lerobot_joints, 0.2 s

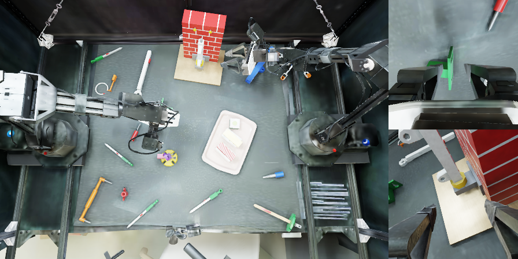R joints -61 10 46 -66 -47 57, 283 -137 109, 21 89 -41, 86 -37 -35, 53. L joints 4 14 19 17 63 94, 88 111 59, 26 13 -96, 15 97 17, 31. Camera -165 -10 877, 23 -1 -97, -1 -100 1
{"right_j1.pos": -61.1, "right_j2.pos": 9.6, "right_j3.pos": 46.1, "right_j4.pos": -66.1, "right_j5.pos": -46.8, "right_j6.pos": 57.0, "right_grip.pos": 86, "left_j1.pos": 3.6, "left_j2.pos": 14.5, "left_j3.pos": 18.7, "left_j4.pos": 17.3, "left_j5.pos": 63.3, "left_j6.pos": 93.8, "left_grip.pos": 50}

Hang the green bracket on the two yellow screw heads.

{"right_j1.pos": -61.1, "right_j2.pos": 9.6, "right_j3.pos": 46.1, "right_j4.pos": -66.1, "right_j5.pos": -46.8, "right_j6.pos": 57.0, "right_grip.pos": 85, "left_j1.pos": 4.0, "left_j2.pos": 15.4, "left_j3.pos": 19.4, "left_j4.pos": 17.7, "left_j5.pos": 61.9, "left_j6.pos": 93.7, "left_grip.pos": 49}
